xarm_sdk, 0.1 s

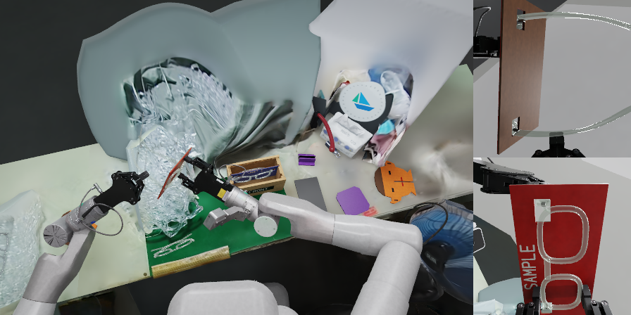R 443 105 328, 54 82 19, 50 -49 71, 46. L 397 194 403, 36 -85 37, 72 51 47, 0. Camera 73 -12 1133, 44 -2 -90, -6 -100 -1
right.set_servo_cartesian([443.1, 104.6, 327.6, 75.0, -42.3, 157.1])
right.set_gripper_position(555)
left.set_servo_cartesian([397.1, 193.5, 403.3, 51.9, 53.2, -9.1])
left.set_gripper_position(0)

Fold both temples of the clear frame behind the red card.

right.set_servo_cartesian([443.1, 104.6, 327.7, 75.1, -42.2, 157.1])
right.set_gripper_position(5)
left.set_servo_cartesian([407.1, 190.8, 394.4, 51.6, 53.0, -9.3])
